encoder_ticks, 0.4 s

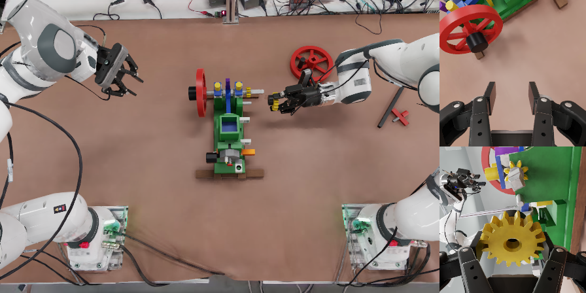R joints 4 37 8 -123 89 93 -60, 435 -153 145, -19 98 3, -16 0 -99, 69. L joints 16 -21 -28 -139 -41 118 131, 423 320 300, -1 -42 -91, -86 47 -21, 43. Camera -47 30 1042, 33 2 -94, -1 -100 -3
2092,2471,2142,651,3057,3106,1363,69,2234,1806,1733,469,1584,3388,3536,43

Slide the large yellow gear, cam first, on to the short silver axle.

2108,2484,2151,663,3080,3136,1350,28,2234,1806,1733,469,1584,3388,3536,43
